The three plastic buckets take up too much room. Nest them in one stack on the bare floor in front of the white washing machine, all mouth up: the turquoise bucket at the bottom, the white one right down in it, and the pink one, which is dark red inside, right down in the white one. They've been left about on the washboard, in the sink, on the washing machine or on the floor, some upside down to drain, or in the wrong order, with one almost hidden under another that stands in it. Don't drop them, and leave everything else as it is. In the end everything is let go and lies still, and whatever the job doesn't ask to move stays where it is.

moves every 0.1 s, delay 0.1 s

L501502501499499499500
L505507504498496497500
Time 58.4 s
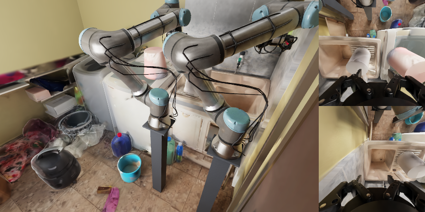C534 R652558462526587541414502551088 L535564531522590538413500549088

L512514509495491494500
L519524516492485490500
L525535522488479486500
L529545528485473482500
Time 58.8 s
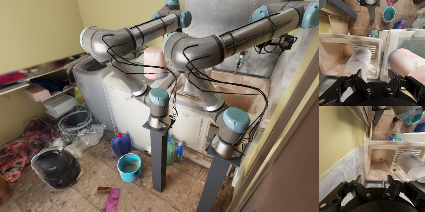C534 R652558462526587541414502551088 L537567532523590537410506544088

L531555533481468478500
L531563537478464475500
L528571540475460473500
L523576541473457471500
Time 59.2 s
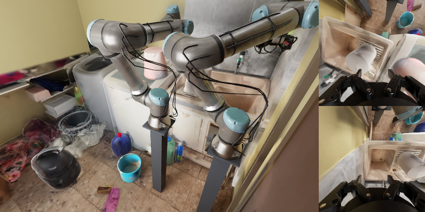C534 R652558462526587541414502551088 L545579540530590530405526518088

L517580541471455470500
L510581538469454469500
L503581534468454469500
L496578529467455469500
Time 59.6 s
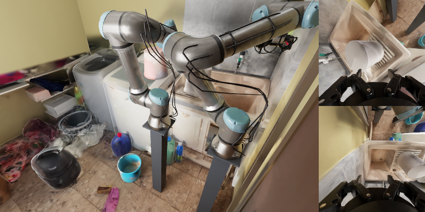C534 R652558462526587541414502551088 L550598549543588522416548475088

L490574523467456470500
L485569517468459471500
L482562511469462473500
L480555506471466475500
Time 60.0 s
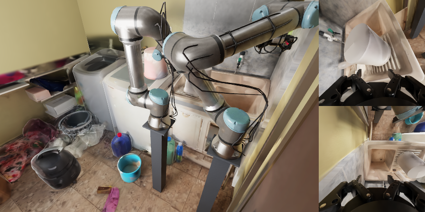C534 R652558462526587541414502551088 L548616556557580518446553435088

L480547501474470478500
L481538498477475481500
L484530497482480485500
L488521497487486489500
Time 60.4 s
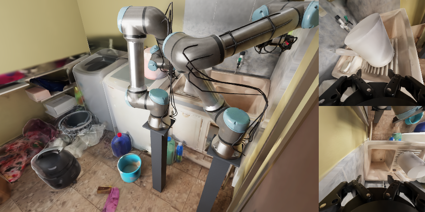C534 R652558462526587541414502551088 L544628557567572517475543413088

L492513498492491493500
L495507499495495496500
L497504499497497497500
L498502499
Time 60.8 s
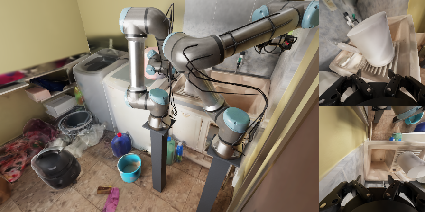C534 R652558462526587541414502551088 L541632556571569517486537408088

hold
hold
hold
hold
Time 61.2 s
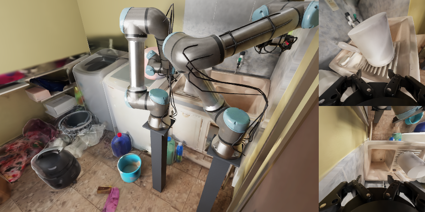C534 R652558462526587541414502551088 L541632556571568517488536408088

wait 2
R497499506500496500500
R487498520499485500500
R471496542498470499500
R450494564498452499500
R429493582498437498500
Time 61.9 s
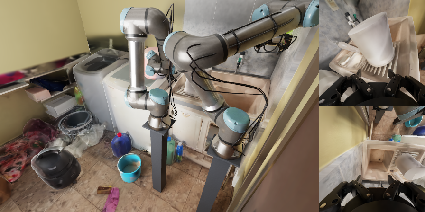C534 R649557466522587543409503541088 L541632556571568517488536408088

R409492592499426497500
R424494573500441498500
R415495571501439498500
R412496564503441498500
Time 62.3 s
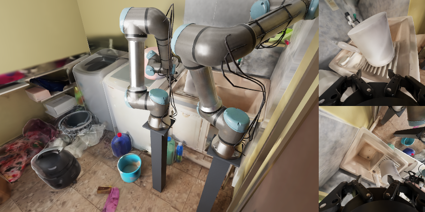C534 R631556486499588548401505489088 L541632556571568517488536408088

R412497558503444498500
R425497546503454499500
R446498530503468499500
R467499518502481500500
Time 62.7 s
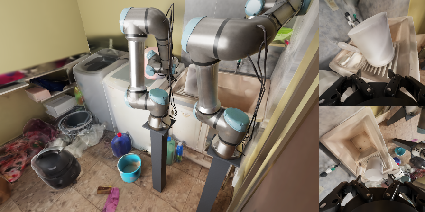C534 R612555500479587544416507447088 L541632556571568517488536408088

R482499509501490500500
R491499504500495500500
R496499502
R498499501
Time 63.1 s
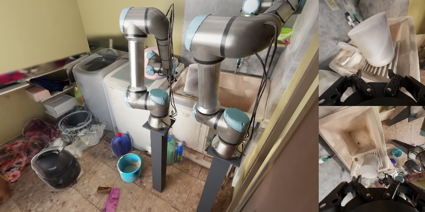C534 R606555503474587542423507437088 L541632556571568517488536408088

hold
hold
R502502502500499500500
R504508508499496501500
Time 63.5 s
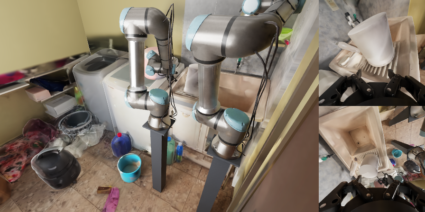C534 R605555503473587542423507436088 L541632556571568517488536408088

R506517517498491504500
R509527528497485507500
R511540539497479510500
R513552548497474513500
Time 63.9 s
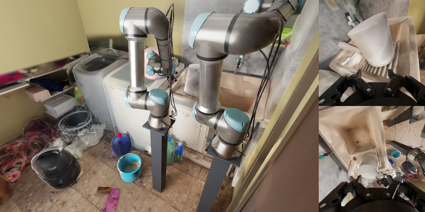C534 R606558507468587539428504431088 L541632556571568517488536408088

R514565556498470516500
R513577561500467520500
R512588564501466523500
R510597564504466525500
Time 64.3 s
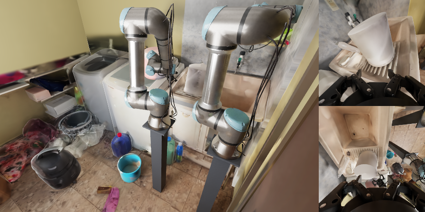C534 R610573519450582527447495416088 L541632556571568517488536408088

R507605563506468527500
R504609559507471527500
R501611553508474527500
R498609546509478526500
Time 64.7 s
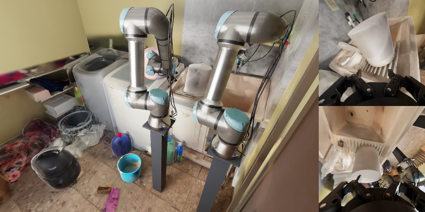C534 R612597535428568512474490404088 L541632556571568517488536408088

R495603539509482525500
R493592531508487522500
R493577524507490518500
R494558516505494513500
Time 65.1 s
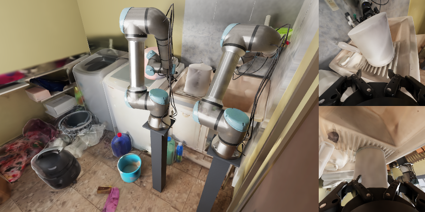C534 R611621545414551503492493401088 L541632556571568517488536408088

R496538510504496509500
R498522505502498505500
R499511503501499503500
R500505501
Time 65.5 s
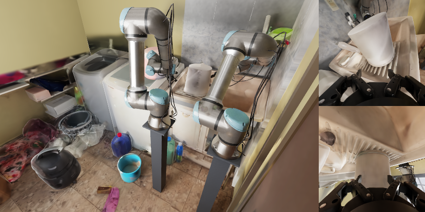C534 R610632548410543501497496400088 L541632556571568517488536408088

R500503501
R501501500
hold
hold
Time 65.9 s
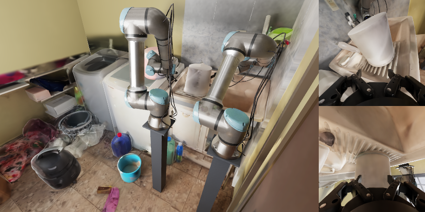C534 R610633548409542501497496400088 L541632556571568517488536408088

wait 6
R496500500 L504501503496495497500
R494500500 L507502505492489494500
R491500500 L510502507488484490500
R489499501 L513503508486481488500
R488499501 L514503508485479486500
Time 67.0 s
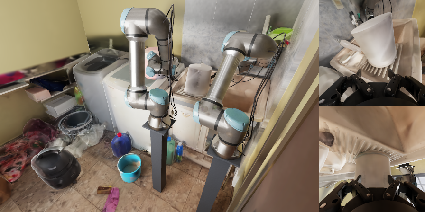C534 R609633548409542501497496400088 L542632557573566519496531405088

R488499501 L514503508484478486500
R490499501 L511502506487483489500
R490499501 L511502505488483489500
R491499501 L510502505488484490500
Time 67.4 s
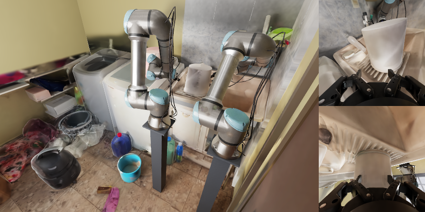C534 R606633548409542501497496400088 L545633559576561524515519403088

R492499500 L509501505490486491500
R492499500 L509502505490486491500
R492499500 L509502505490486491500
R492499500 L509502505490487491500
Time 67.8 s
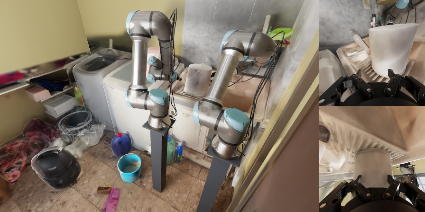C534 R605633548409542501497496400088 L547634560577557528529508405088

R493499500 L507501504492489493500
R494499500 L507501503494492495500
R495499500 L507500502496495497500
R496499500 L507500501498498498500
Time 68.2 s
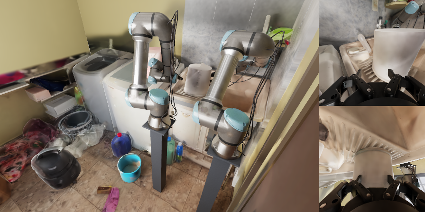C534 R603633548409542501497496400088 L549634561578555532538500407088

R496499500 L507500500
R496499501 L506500500
R496499501 L506500500
R497499500 L506500500
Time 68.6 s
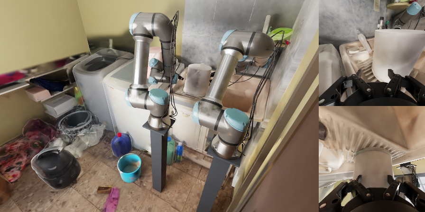C534 R602633548409542501497496400088 L550634561578554532539498408088

R497499500 L506500500
R497499500 L505499500
R497499500 L505499500
R498499500 L505499500
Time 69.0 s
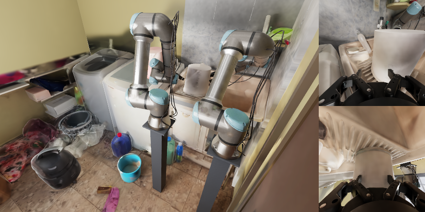C534 R602633548409542501497496400088 L552634561578554532539498408088

L505499500
R499500500 L505499500
L504499500
L504499500
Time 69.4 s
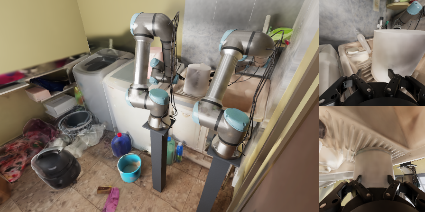C534 R601633548409542501497496400088 L552634561578554532539498408088

L504499500
R499500500 L504499500
L504499500
L503500500
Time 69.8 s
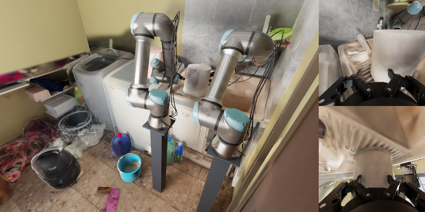C534 R601633548409542501497496400088 L553634561578554532539498408088

L502500500
hold
hold
hold
L501499500
R499500500 L502499500
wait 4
R499497500 L502498500
R498495500 L502496500
R498490500 L502494500
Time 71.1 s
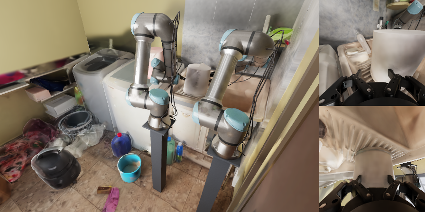C534 R601633549410543501497497400088 L554634561578554532539498408088

R498485500 L502491499
R497481499500500502500 L501489499
R496479499 L501488498
R495478498500500504500 L500487498
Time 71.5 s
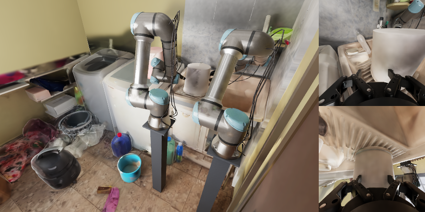C534 R601630548409542501497497400088 L554633561578554532539498408088

R495477498500500504500 L500487497501500499500
R494477498500500505500 L499488497
R493477497500500505500 L499489496
R493478497500500505500 L499490496501500498500
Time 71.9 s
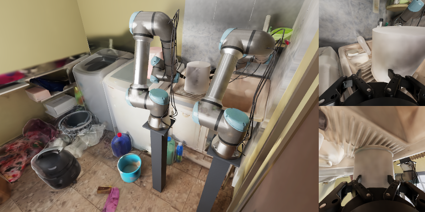C534 R600625548408540502497497400088 L554630561578554532539498408088

R493479497500500505500 L499490496
R493483498500500504500 L500492497
R494484498500500504500 L500491497
R494486498500500504500 L500492497
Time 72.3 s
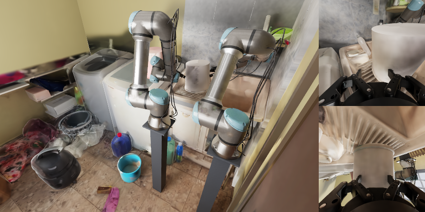C534 R599620548407536502497497400088 L553629560578553533540498408088

R494486498499500504500 L500492496
R495489498499500503500 L501494497
R495490498 L501494497
R495490499500499502500 L501494497
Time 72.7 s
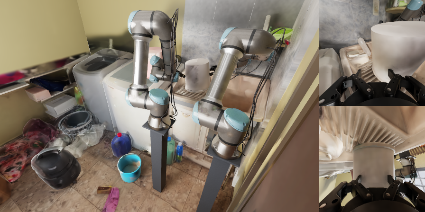C534 R598617547406534502496497400088 L553628560578553533540499408088

R495490499 L501494497500501498500
R495490499500499502500 L501494497
R495492499 L501495497
R496493499 L501495498
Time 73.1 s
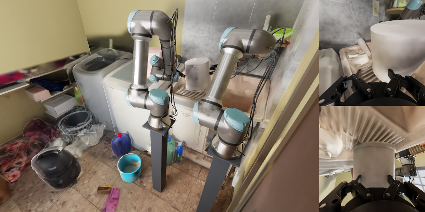C534 R598615547405532502497497400088 L553627560579552533540498408088

R496493499500500502500 L501496498
R496493499 L501496498
R496493499 L501495498
R497494499 L501495498
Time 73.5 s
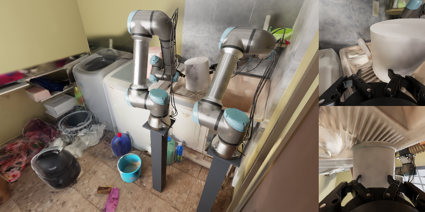C534 R597613547405531502496497400088 L553627560579552533540498408088

R497494499 L501495498
R497495499 L501496498
R497495499 L501496498
R498496499 L501497498
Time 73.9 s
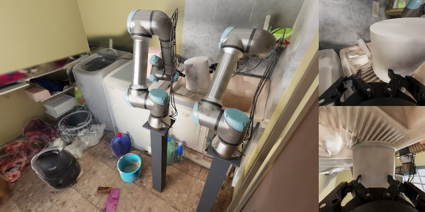C534 R597612547405531503496497400088 L553626559579552533540498408088

R498496500499499501500 L501497498
R498496500 L501497498
R498496500 L501497498
R498497500 L501497498
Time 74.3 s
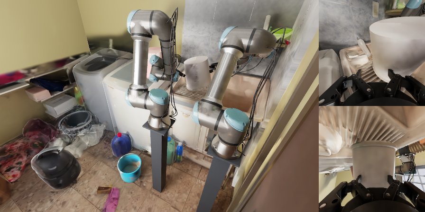C534 R597610547405531502496497400088 L553626559579552533540498408088

R498498499500500501500 L501497498
R498498499 L501497498
R498497499 L501497498
R498497499 L501497499
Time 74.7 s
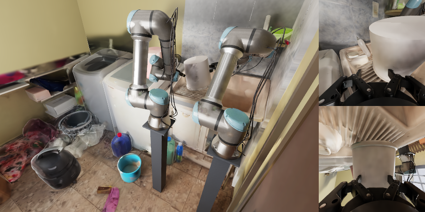C534 R597610547405530502497497400088 L553626559579552533540498408088

R498497500 L501498499
R498498500 L501498499
L501498499
L502498499
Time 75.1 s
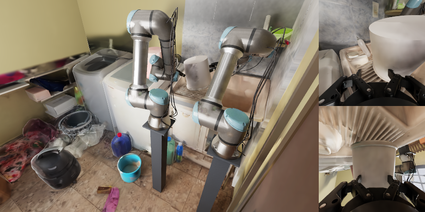C534 R597609547405530502496497400088 L553625559579552533540498408088

L502498499
L502498499
L502498499
L501498499
L501498499
L501498499
L501498499
L501498499
L502498499
R499500500496501501500 L501498499
R499500500492502501500 L501498499
R499500500486504501500 L501498499
R499501500481505501500 L501498499
R499501500476507501500 L501498499
R499501500472508501500 L501498499
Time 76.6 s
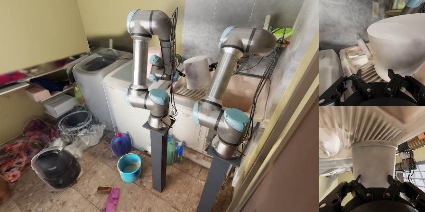C534 R597608547405530502494487401088 L553625559579552533540498408088

R499502500469509501500 L501498499
R499502500468509501500 L501498499
R499502500467510501500 L501498499
R499502500467510501500 L501498499
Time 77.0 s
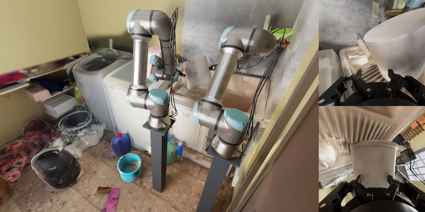C534 R597608547404530502487464408088 L553625559579552533540498408088

R499502500467510501500 L501498499
R499502500466510501500 L501498499
R499501500466510501500 L501498499
R498501500466510501500 L501498499
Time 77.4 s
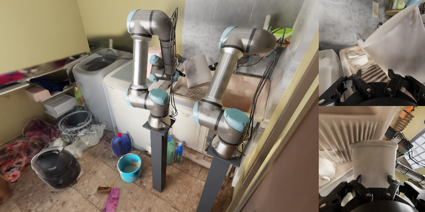C534 R597608547404530502480440422088 L553625559579552533539498408088

R498501500466510501500 L501498499
R498501500467510501500 L501498499
R499501500467510501500 L501498499
R499501500467509501500 L501498499
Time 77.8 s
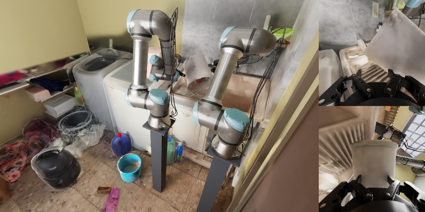C534 R597608547404529502474421444088 L553625559579552533539498408088

R499502500467510501500 L501498499
R499502500466510501500 L501498499
R499502500466510501500 L501498499
R499502500466510501500 L501498499
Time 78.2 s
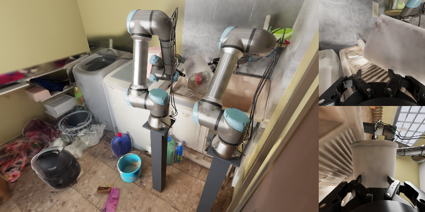C534 R597608547404530502471409469088 L553625559579552533539498408088

R499502500466510501500 L501498499
R499502500466510501500 L501498499
R499502500466509501500 L501498499
R499502500467509501500 L501498499
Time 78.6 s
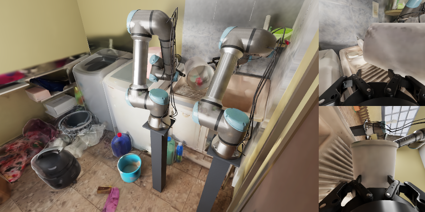C534 R597608546404529502470404498088 L553625559579552533539498408088

R498501500467509501500 L501498499
R498501500467510501500 L501498499
R498501500466510501500 L501498499
R498501500466510501500 L501498499
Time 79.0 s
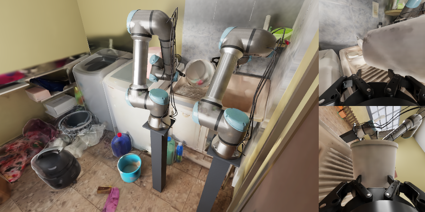C534 R597608546404529502472408527088 L553625559579552533539498408088

R498501500466510501500 L501498499
R498501500466510501500 L501498499
R498501500467510501500 L501498499
R498501500467510501500 L501498499
